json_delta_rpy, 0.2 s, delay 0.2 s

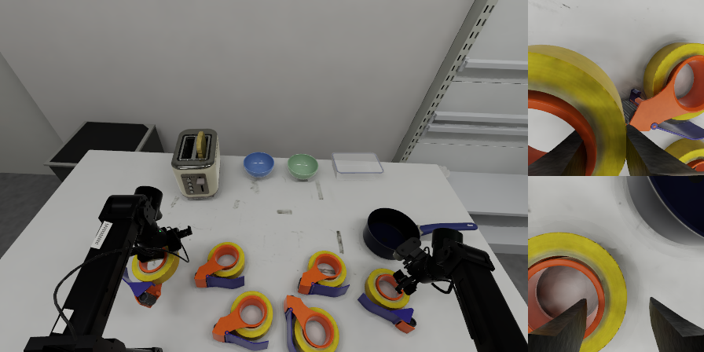R 260 -377 64, 26 6 -96, 52 -85 9, 49. L 253 296 151, 13 -14 -98, 34 -92 18, 26. Camera -65 38 802, 70 2 -72, 4 -100 2

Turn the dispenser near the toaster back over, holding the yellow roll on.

{"right": {"position": {"x": 1.3, "y": 18.0, "z": 15.3}, "rotation": {"roll": 4.3, "pitch": -0.4, "yaw": 1.8}, "grip": 0.57}, "left": {"position": {"x": 0.8, "y": -12.6, "z": 28.4}, "rotation": {"roll": -3.5, "pitch": -2.9, "yaw": 2.2}, "grip": 0.00}}
